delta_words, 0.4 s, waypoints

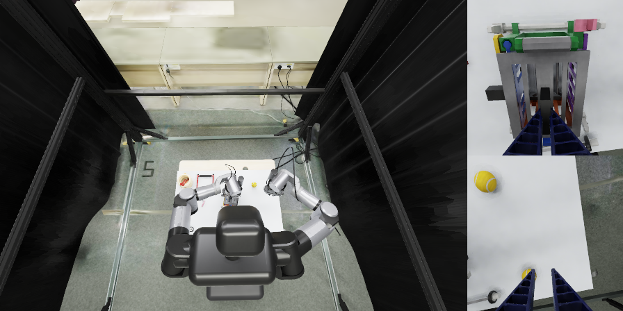R 263 1249 283, 1 100 1, 98 0 -19, 21. L -6 1319 289, -1 100 0, 99 1 -16, 10. Camera 1440, 1 91 42, 100 -1 0

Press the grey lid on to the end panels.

R right 0 close 1 L left 1 down 6 tipaway 0 close 10
